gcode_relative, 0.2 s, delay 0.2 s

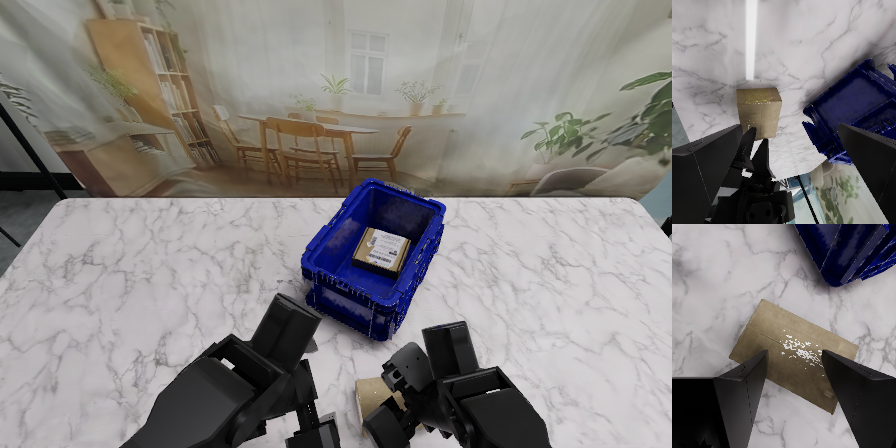R 301 -114 77, 39 29 -87, 60 -80 0, 50. L 294 15 154, 39 -37 -85, 91 32 28, 86. Camera 87 -10 707, 69 1 -73, 2 -100 0

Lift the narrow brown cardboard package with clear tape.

T1 G91 G1 X-1.5 Y-8.7 Z7.7 A-1.0 B-0.6 C-0.6 S59.6
T2 G91 G1 X0.7 Y-5.8 Z-3.0 A0.9 B1.2 C-0.9 S85.8
